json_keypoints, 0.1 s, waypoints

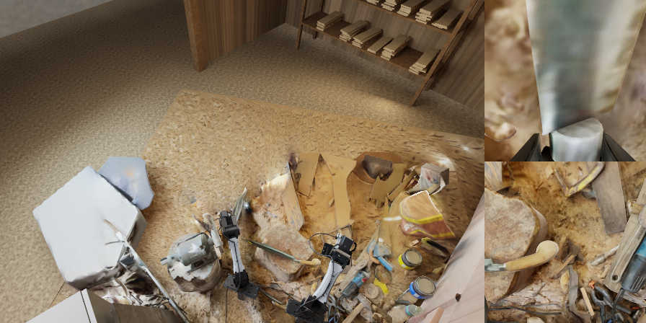R 275 -240 329, 47 -1 -88, -1 -100 0, 98. L 381 426 -154, 25 -9 -96, 21 -97 14, 35. Camera -429 22 1846, 57 23 -79, 37 -93 0
{"right": {"points": [218.5, -238.9, 434.9, 275.8, -180.9, 328.8, 274.0, -299.1, 329.1]}, "left": {"points": [350.7, 436.0, -38.0, 387.2, 399.1, -149.7, 375.3, 452.5, -157.6]}}

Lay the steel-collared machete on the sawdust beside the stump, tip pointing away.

{"right": {"points": [218.5, -238.8, 435.0, 275.7, -180.9, 328.9, 274.0, -299.0, 329.2]}, "left": {"points": [349.9, 432.1, -47.9, 387.3, 385.2, -158.1, 372.6, 456.5, -168.9]}}
